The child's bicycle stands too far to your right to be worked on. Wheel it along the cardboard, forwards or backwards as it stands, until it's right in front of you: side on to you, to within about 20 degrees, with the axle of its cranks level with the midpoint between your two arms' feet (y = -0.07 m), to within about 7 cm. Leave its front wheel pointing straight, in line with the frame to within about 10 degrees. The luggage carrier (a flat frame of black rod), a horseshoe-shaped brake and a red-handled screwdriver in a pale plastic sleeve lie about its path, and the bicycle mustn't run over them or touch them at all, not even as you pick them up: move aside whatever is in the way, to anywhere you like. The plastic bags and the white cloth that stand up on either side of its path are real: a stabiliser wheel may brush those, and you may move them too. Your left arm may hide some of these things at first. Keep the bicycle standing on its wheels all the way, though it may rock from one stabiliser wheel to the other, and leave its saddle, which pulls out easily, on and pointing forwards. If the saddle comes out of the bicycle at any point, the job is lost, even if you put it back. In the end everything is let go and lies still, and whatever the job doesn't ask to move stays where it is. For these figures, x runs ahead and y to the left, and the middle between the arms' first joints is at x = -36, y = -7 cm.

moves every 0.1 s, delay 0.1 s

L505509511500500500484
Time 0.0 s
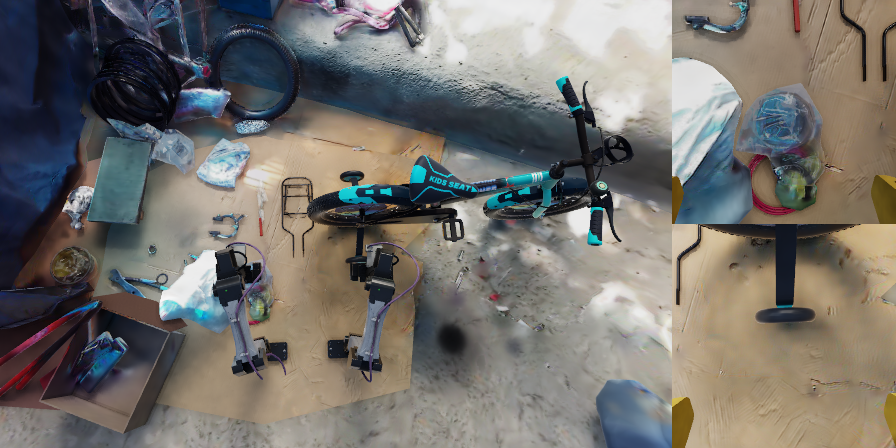C571 R557849329496589545600502506093 L445850326498590544600500505093

L510518522501500500484
L514526532501500500491
L509521528
L506518530504497501483
L507518533505496501483
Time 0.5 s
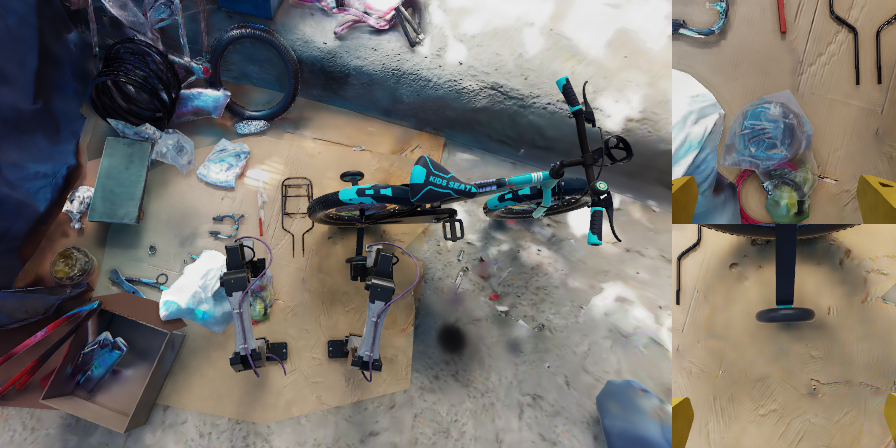C571 R557849329496589545600502506093 L449858333500591542600499502074

L511523537505497501492
L508518531503497501500
L507519531504497501487
L508518533505497501487
L512524537504497501493
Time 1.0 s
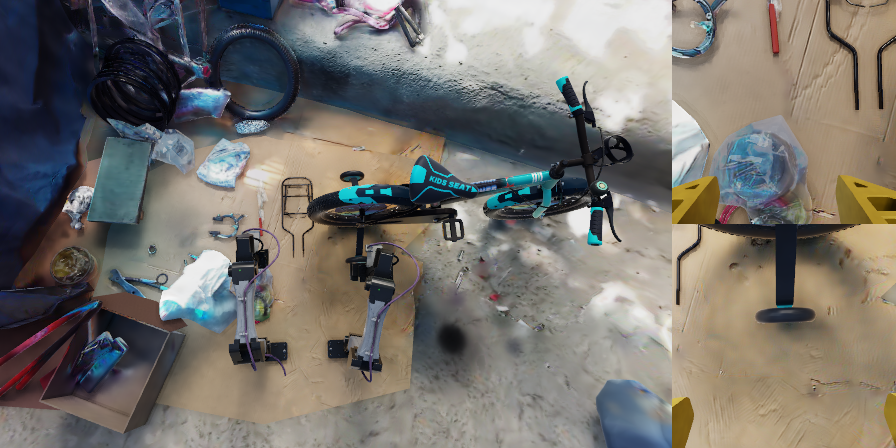C571 R557849329496589545600502506093 L454866343499590544600499503053

L509519530503497501500
L508519530504497501491
L508519531504497501491
L512524536504497501495
L510521529503498501500
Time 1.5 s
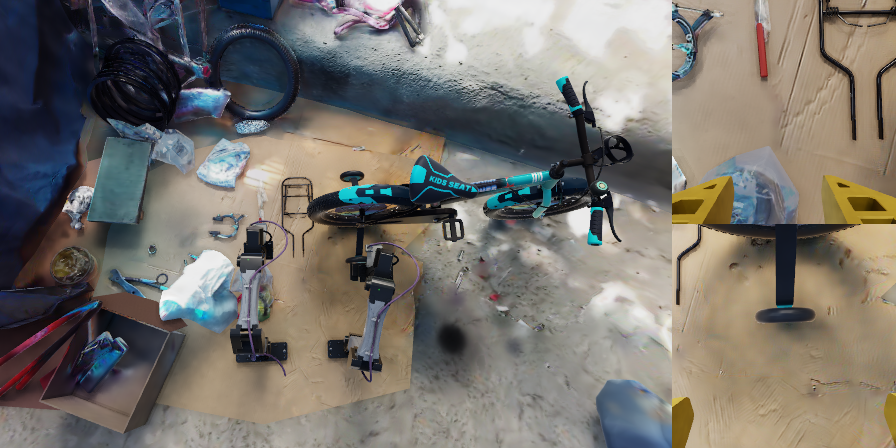C571 R557849329496589545600502506093 L459875355499589546600500503041

L509521530503498501500
L509519532504497501500
L512524537504497501500
L510517530504498500500
L510513533506498500500
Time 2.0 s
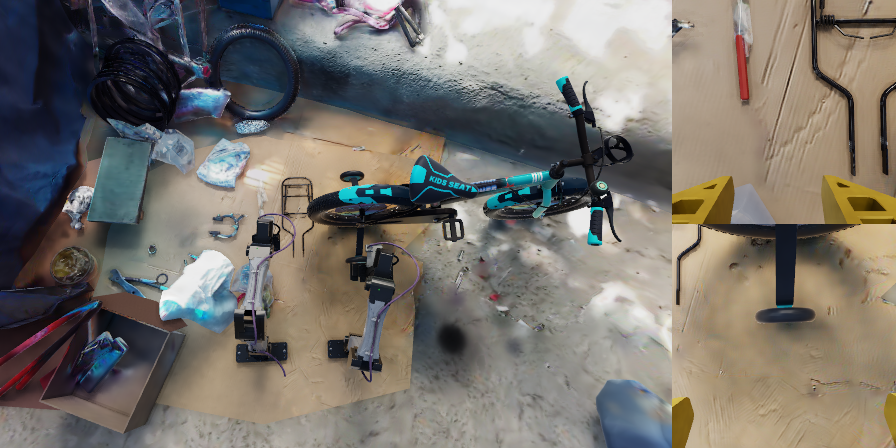C571 R557849329496589545600502506093 L464886364498589545600501503041

L510510537507498500500
L513514541507498501500
L511510536506498501500
L509506532506498501500
L507501530507497500500
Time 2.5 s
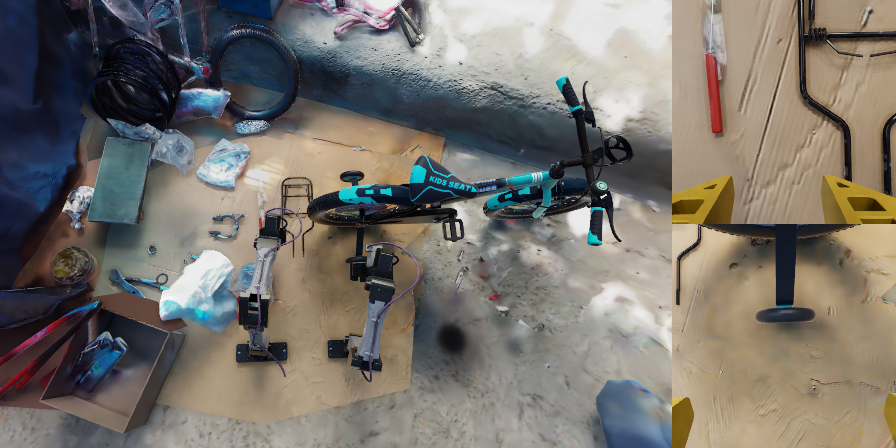C571 R557849329496589545600502506093 L468896373498589545600501503041

L507500529507498500500
L507502525506498500500
L506501522505498501500
L505499520505498501500
L504498520505498501500
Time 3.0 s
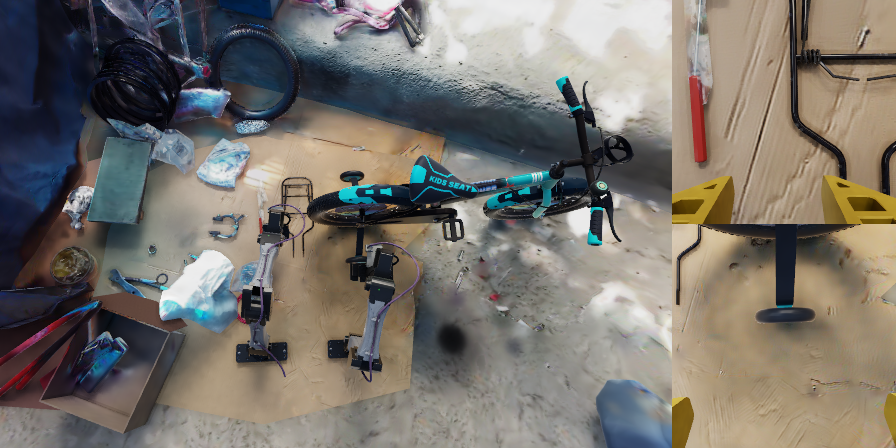C571 R557849329496589545600502506093 L470899379497588547600501504041

L504498518504498500500
L504499518504499500500
L504499517504499500500
L504498515504499500500
L504496513504499500500
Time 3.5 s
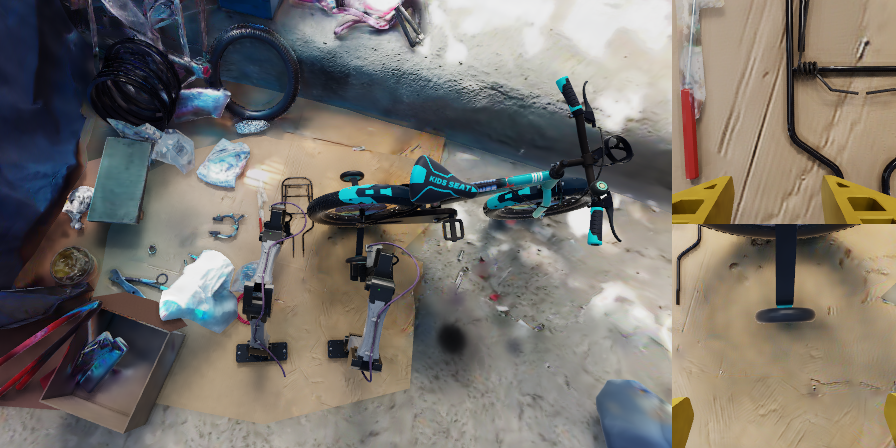C571 R557849329496589545600502506093 L471901382497588548600501504041

L503495512504499500500
L502494511504499500500
L502494511503499500500
L502495509503499501500
L501498505
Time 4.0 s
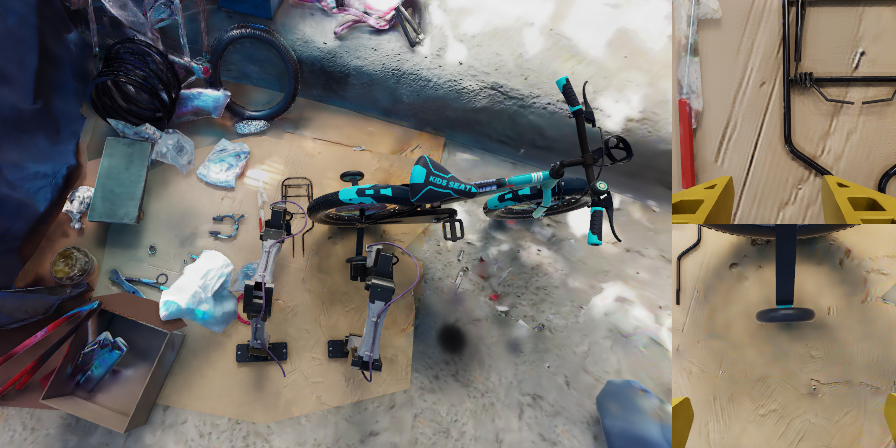C571 R557849329496589545600502506093 L472900385497586550600501504041

hold
hold
L498502499
L499502499
L499502499
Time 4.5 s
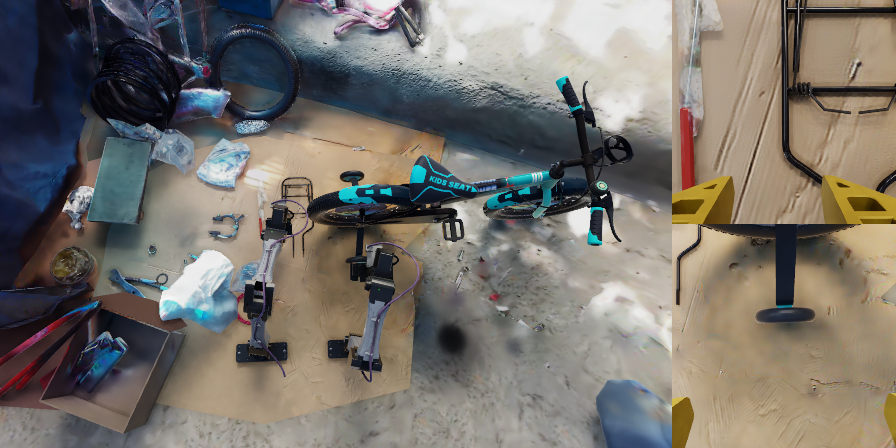C571 R557849329496589545600502506093 L472900386496586552600502505041

L499502499
L499501499
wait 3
L500510503
L501520508
L502532514
L502538519
L502531519
L502528517
L502522515505500499500
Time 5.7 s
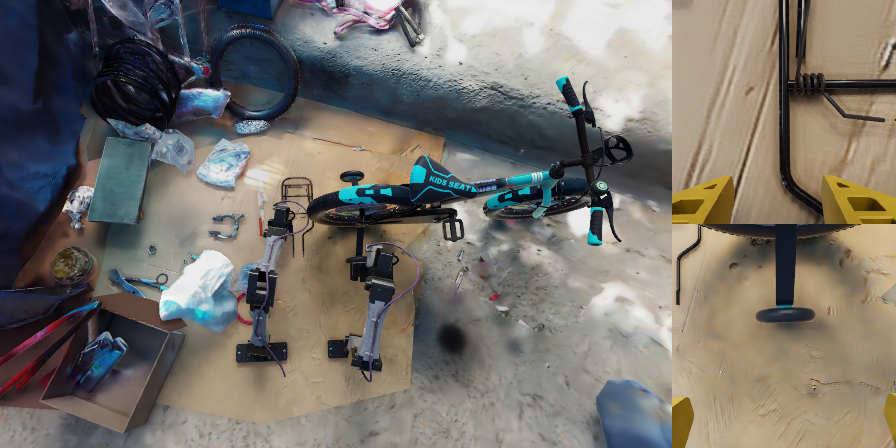C571 R557849329496589545600502506093 L473917389496588547600502505041

L501513513505499499500
L501514508503499499500
L500517503
L500514501
L500511499
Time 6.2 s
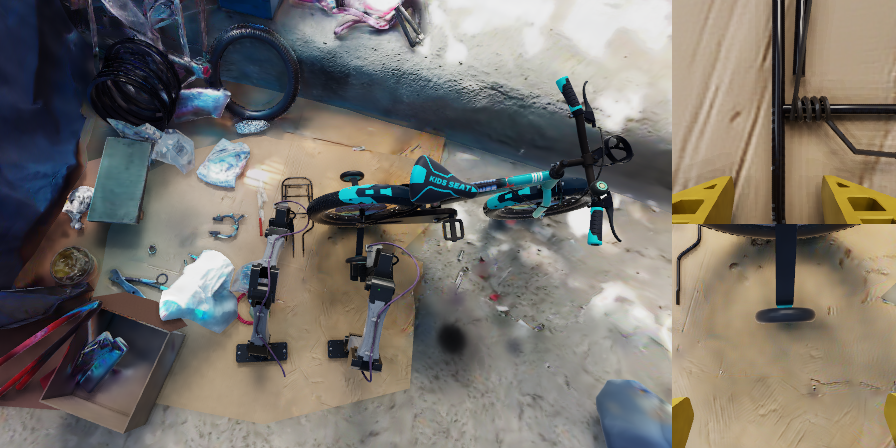C571 R557849329496589545600502506093 L473920393496586551600501505041

L499509496
L499509495
L499509495
L499509494
L499509494
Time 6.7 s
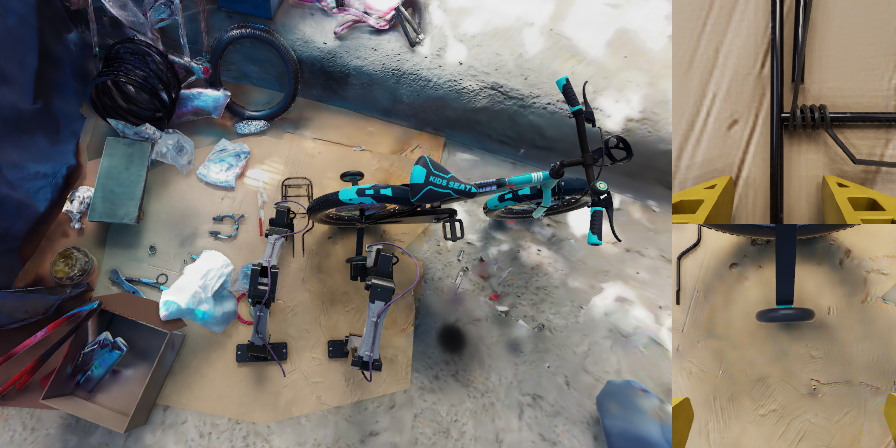C571 R557849329496589545600502506093 L473921394496585553600501505041

L499509494
L500509492497501500460
L500509492496501500460
L500509491496501500484
L501509491495501500495
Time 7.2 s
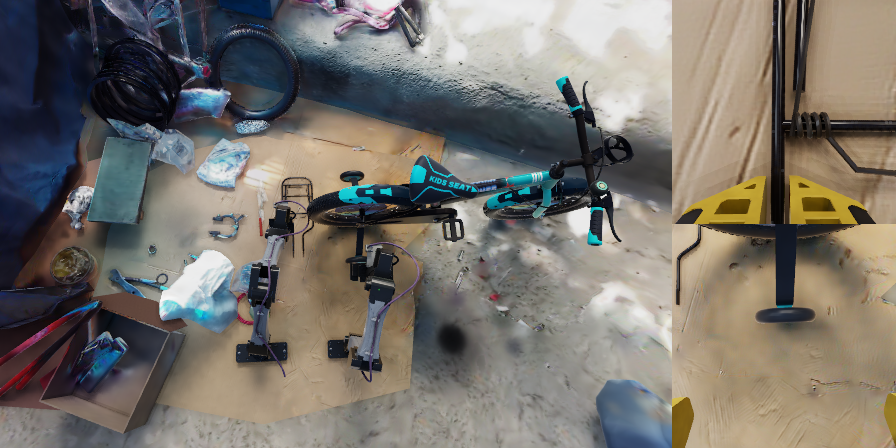C571 R557849329496589545600502506093 L473921395496584555600501506007

L501509491495501500494
L500509491495501500494
L495505489495501500494
L491500487495501500494
L488495482495501500494
L483490478496501500494
L484489480496501500494
L486490484496500500494
L490489489496500500494
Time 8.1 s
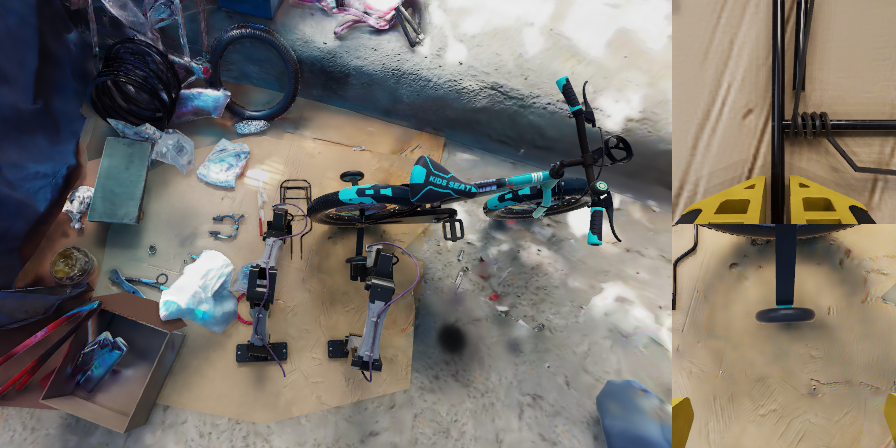C571 R557849329496589545600502506093 L471921392497584554600501505007

L492489490496500500494
L491489490496500500494
L491489490496499500494
L492490490497499500494
L495490492
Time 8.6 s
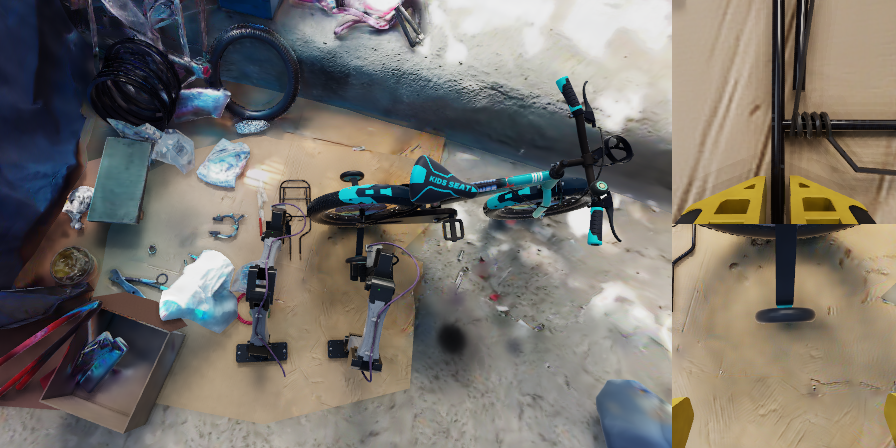C571 R557849329496589545600502506093 L470920391497585552600501504007

L497491495
L500492500
L502494503
L502494505
L502495505
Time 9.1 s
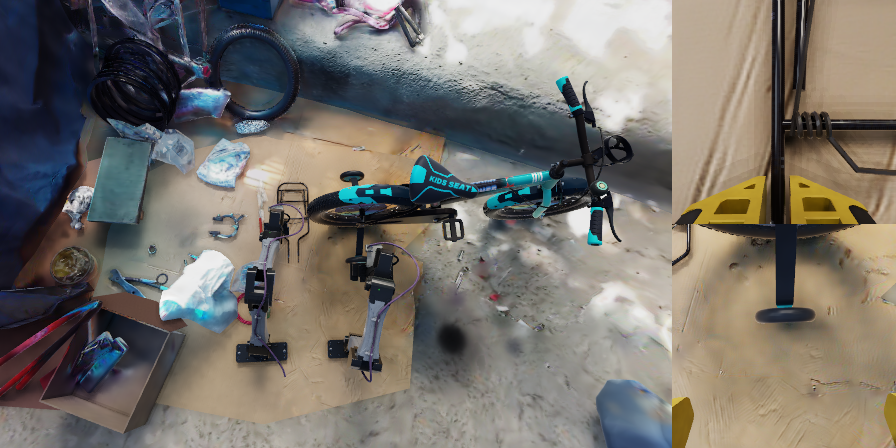C571 R557849329496589545600502506093 L468920388497587549600501505007

L502495505
L502495505
L502495504
L502496504
L502496504
L502496504
L501496504
L501496504
L500496504
L500496504
L500496503
L500496503
L500496503
L499495489
L499495474
L500494462
L502494476
L504493479503503500494
L507494478504503500494
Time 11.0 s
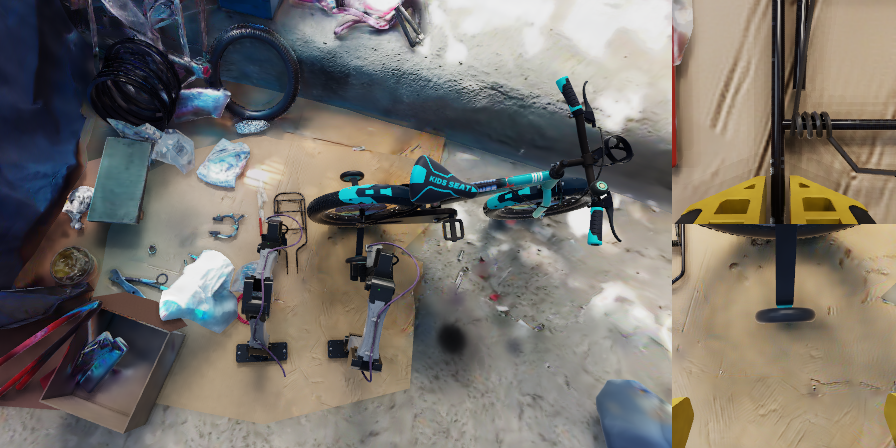C571 R557849329496589545600502506093 L466919375495588547600502508007

L508493468504504500494
L509493480505504499494
L511493482505504499494
L512493481506504499494
L513493472506504499494
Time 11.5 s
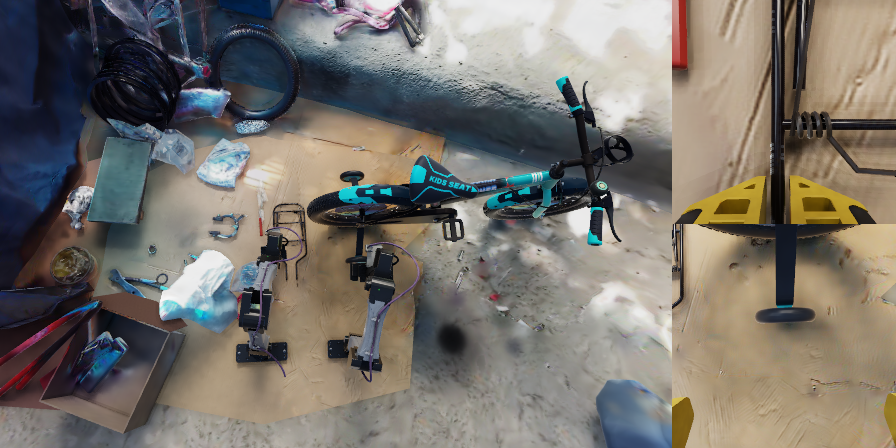C571 R557849329496589545600502506093 L467919361494588546600503508007

L512492483506504499494
L513492485506503498494
L513492484507503498494
L514491474506503498494
L512491484506503498494
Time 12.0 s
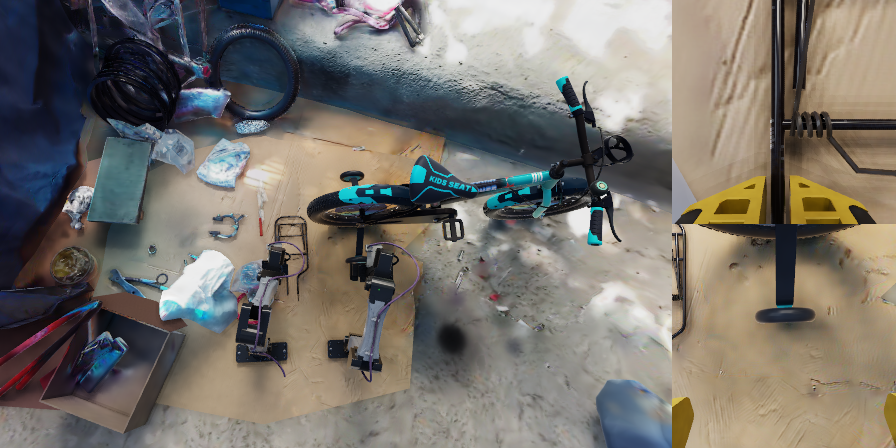C571 R557849329496589545600502506093 L469918345494589546600503507007

L513490486507503498494
L513490483507503498494
L515490474507504498494
L513489487507504497494
L514489487506505497494
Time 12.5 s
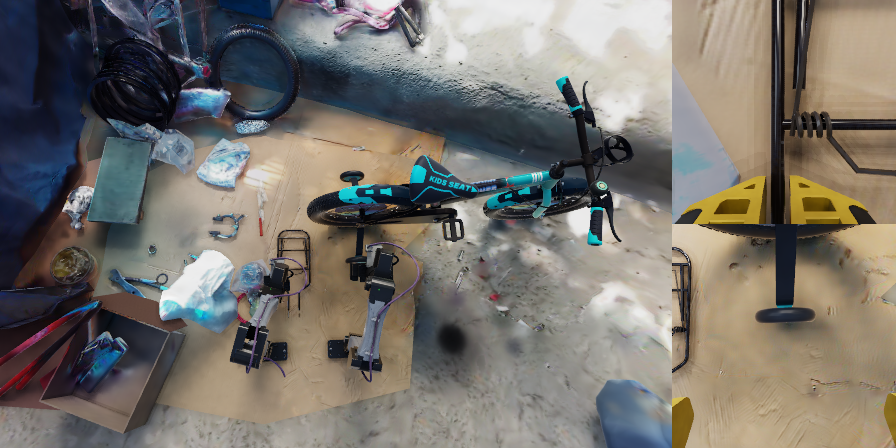C571 R557849329496589545600502506093 L472917330495588547600504503007

L514491484505506497494
L517491473505508497494
L519491468504511497494
L519491468503512498494
L519491469503513498494
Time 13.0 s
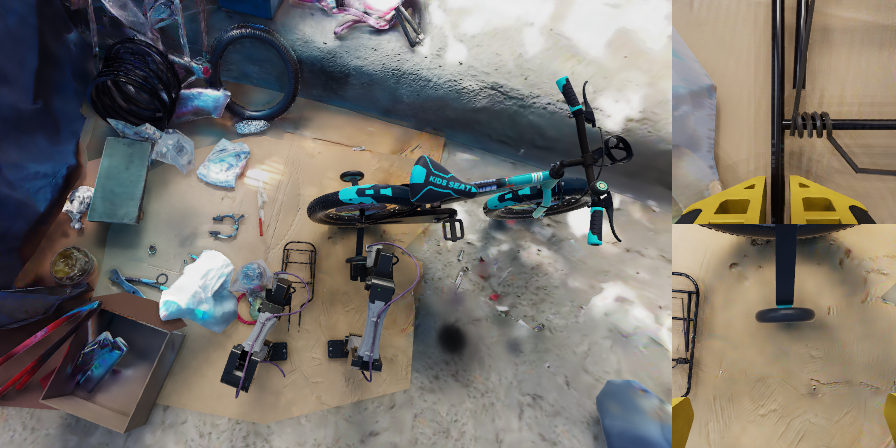C571 R557849329496589545600502506093 L476915315502587549600503492007

L520492468502515498494
L520493466501516498494
L519493469501515499494
L521494471500518499494
L524494472500520499494
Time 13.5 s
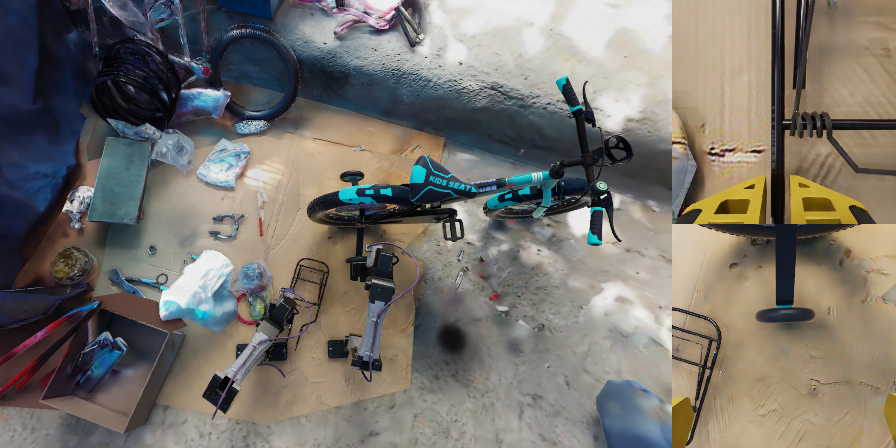C571 R557849329496589545600502506093 L482913302512586550596502473007

L527495480500523499494
L531495487500524499494
L534495501501526498494
L540495510501528497494
L547493519502531495494
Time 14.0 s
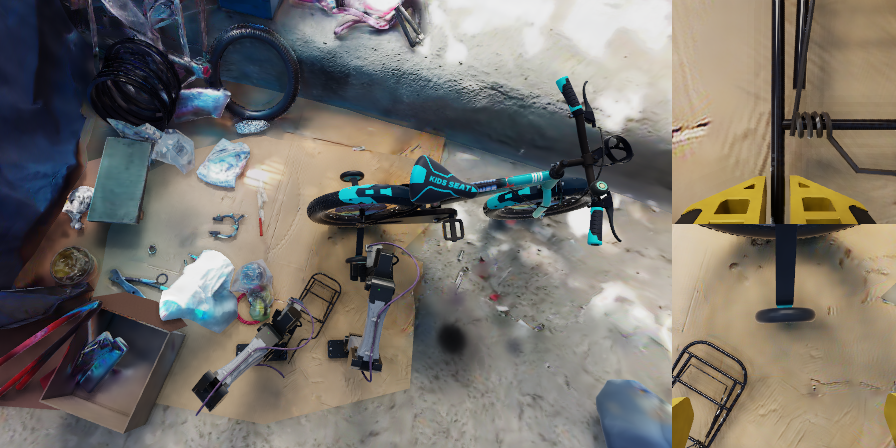C571 R557849329496589545600502506093 L488913293521588543586504450007

L554488527503533492494
L562482535506534489494
L567483535506537489494
L570487533506535489494
L570490532506533488494
